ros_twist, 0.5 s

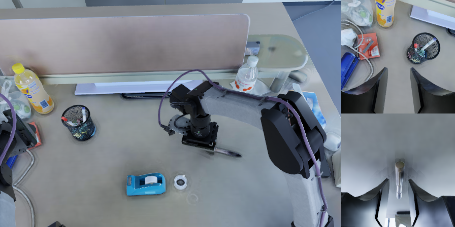R 292 -104 19, -4 -9 -99, 95 -32 -1, 30. L 265 405 208, 90 15 -41, 23 -96 15, 36. Camera -78 43 762, 56 -2 -82, -4 -100 0

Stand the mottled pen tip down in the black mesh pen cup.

right_twist: {linear: {x: 0.000, y: 0.000, z: 0.001}, angular: {x: 0.00, y: 0.00, z: 0.00}}
right_gripper: {position: 0.030}
left_twist: {linear: {x: 0.000, y: 0.000, z: 0.000}, angular: {x: 0.00, y: 0.00, z: 0.00}}
left_gripper: {position: 0.036}
